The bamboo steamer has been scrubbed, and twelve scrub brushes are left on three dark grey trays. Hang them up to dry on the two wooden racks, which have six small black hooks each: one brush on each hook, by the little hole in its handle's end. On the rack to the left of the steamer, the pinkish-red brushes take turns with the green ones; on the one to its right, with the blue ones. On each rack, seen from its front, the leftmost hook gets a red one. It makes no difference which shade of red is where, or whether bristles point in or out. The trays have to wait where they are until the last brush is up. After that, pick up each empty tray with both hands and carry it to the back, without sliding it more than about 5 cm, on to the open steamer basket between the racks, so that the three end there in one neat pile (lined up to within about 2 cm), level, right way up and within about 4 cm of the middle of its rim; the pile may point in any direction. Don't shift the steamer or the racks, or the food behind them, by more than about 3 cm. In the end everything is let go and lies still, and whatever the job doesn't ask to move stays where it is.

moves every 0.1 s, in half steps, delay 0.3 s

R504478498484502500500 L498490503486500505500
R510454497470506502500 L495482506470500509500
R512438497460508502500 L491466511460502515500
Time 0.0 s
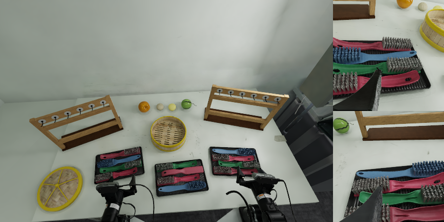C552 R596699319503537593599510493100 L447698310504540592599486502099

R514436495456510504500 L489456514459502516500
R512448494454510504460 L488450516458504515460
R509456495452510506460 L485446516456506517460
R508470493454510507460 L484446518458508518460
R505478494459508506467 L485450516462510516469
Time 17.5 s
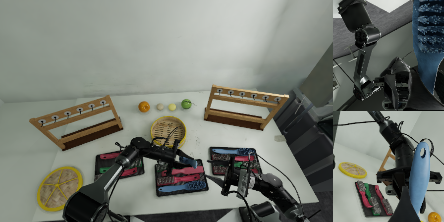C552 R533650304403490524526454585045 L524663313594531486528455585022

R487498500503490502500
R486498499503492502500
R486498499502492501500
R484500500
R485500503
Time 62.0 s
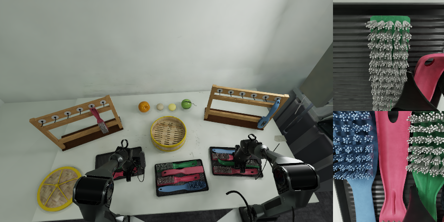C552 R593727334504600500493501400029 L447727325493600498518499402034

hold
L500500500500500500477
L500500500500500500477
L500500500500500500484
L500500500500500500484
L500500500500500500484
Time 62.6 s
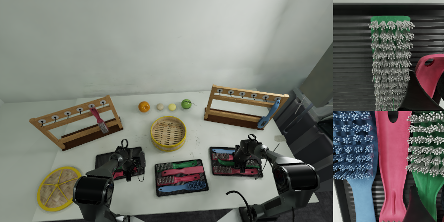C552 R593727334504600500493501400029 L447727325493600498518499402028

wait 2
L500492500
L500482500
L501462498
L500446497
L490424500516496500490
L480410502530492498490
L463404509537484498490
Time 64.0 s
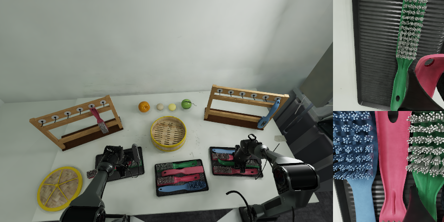C552 R593727334504600500493501400029 L440705329492597522529523407028

L437442522542476515490
L436440524542476515490
L432438525542476515490
L428438527542476515490
L424436529543476516490
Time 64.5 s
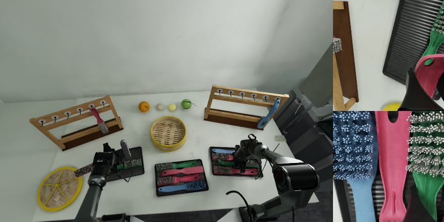C552 R593727334504600500493501400029 L429693333478587545539550422028

L420434531543476516490
L416430536543478516490
L414428539543480516490
L406424546546482516490
L401420552546484516490
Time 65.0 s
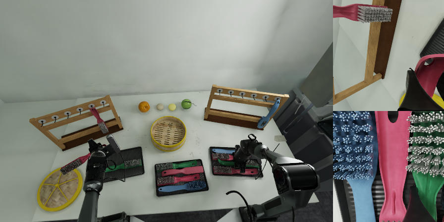C552 R593727334504600500493501400029 L413681339460568561544573447028

L435442538557468479490
L470464522567454441490
L493482509575442411490
L498490503578438401490
L498490503577436398490
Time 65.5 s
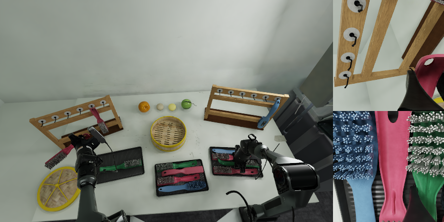C552 R593727334504600500493501400029 L396670347448548570555582484028

L499490502578436396490
L476478517563458432490
L458466528547478466490
L450458535535494491490
L457460535526506500490
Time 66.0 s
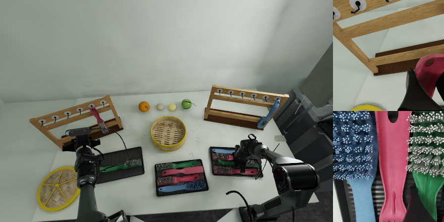C552 R593727334504600500493501400029 L396670347448547571585521548028

L465466531523508500490
L475472526518510499490
L480476522516508500490
L484478518513508500490
L490480513510506500490
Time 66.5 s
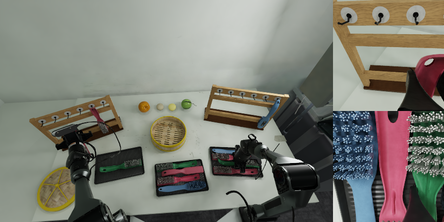C552 R593727334504600500493501400029 L386665354449537578585509551028

L491484511510508497490
L492484514509512495490
L492486517511514493490
L495486516511516493490
L496488512509512495490
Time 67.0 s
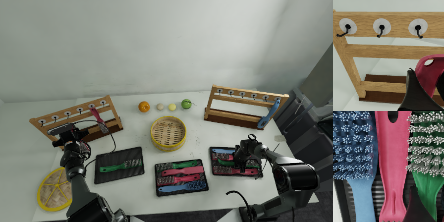C552 R593727334504600500493501400029 L383663357454533582588505547028

L498488506505506497490
L499488502
L498490499
L498490499
L498490499
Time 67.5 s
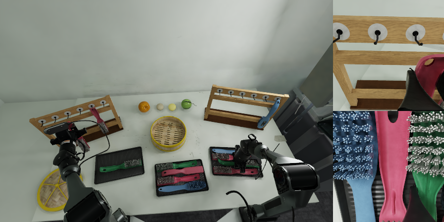C552 R593727334504600500493501400029 L383663359461532586591500541028

L498490499
L500492500
L500494500
L501496498
L501496498
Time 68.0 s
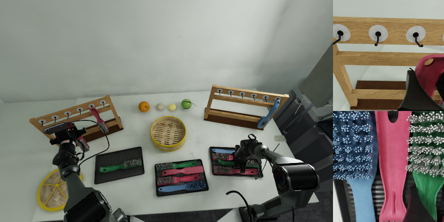C552 R593727334504600500493501400029 L382662359461531587591500541028

hold
hold
L497498508
L493498512
L491500511
L490506513
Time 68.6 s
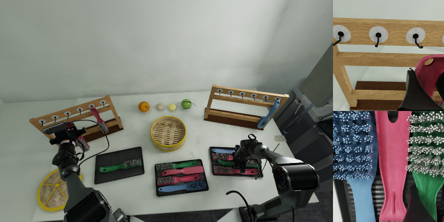C552 R593727334504600500493501400029 L382662359461531587591500541028

L490510515
L492510517
L494512518
L494514518
L493514515
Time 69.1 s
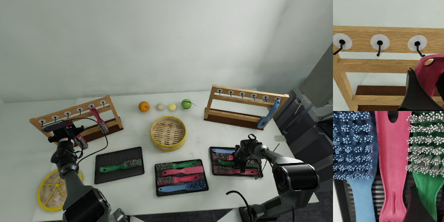C552 R593727334504600500493501400029 L381660362461530587591500541028

L494512508
L495510503
L496510502
L496510502
L496510502
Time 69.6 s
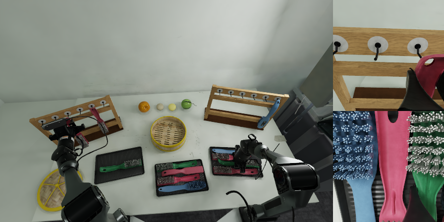C552 R593727334504600500493501400029 L380661364461530587591499541028

L498508503
L499506502
hold
hold
hold
R498502499 L502504504
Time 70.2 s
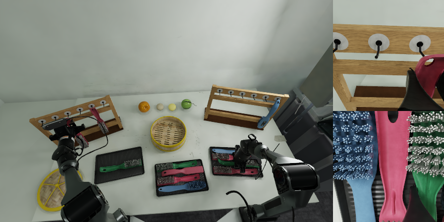C552 R593727334504600500493501400029 L380662364461531587591500541028

R497502498497500500500 L504508508
R497502495 L502506507
R495504493494500501500 L500504503
R493504492
R493504492
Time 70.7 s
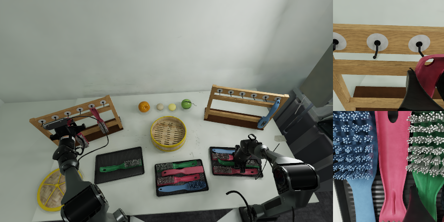C552 R593727334504600500493501400029 L380663365461531587591500541028

R495506491 L499502504
R495506491494502501500 L497502510
R495506491494502501500 L496500512
R495506491494502501500 L495502513
R495508491492502501500 L495504513
R495508491492500501500 L497504510
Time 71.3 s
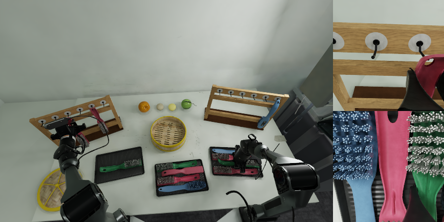C552 R593727334504600500493500400029 L380663366461531586591500542028

R498508493494500501500 L495506509
R501508496497500500500 L497508510
R501508496 L497506508
R499508494497500500483 L498506509
R498508496497500500483 L497506510
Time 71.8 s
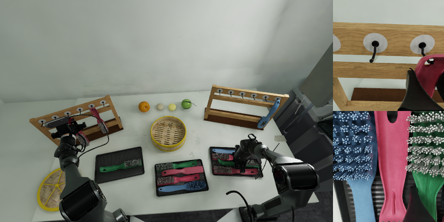C552 R593727334504600500493500400029 L379665368460531586591500542028

R500500500500500500490 L500500500
R500500500500500500492 L500500500
R500500500500500500493
R498498499500500500493
R498496499500500500504
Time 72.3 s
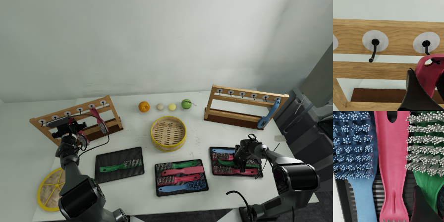C552 R593727335504600500493501400019 L378666369460531586591500542028

hold
hold
hold
hold
hold
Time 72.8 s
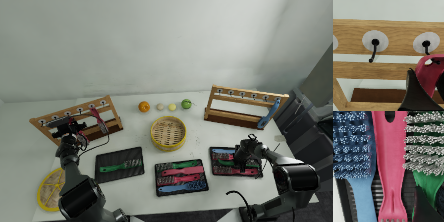C552 R593726335504600501493501400017 L378666369460531586591500542028

hold
hold
hold
hold
hold
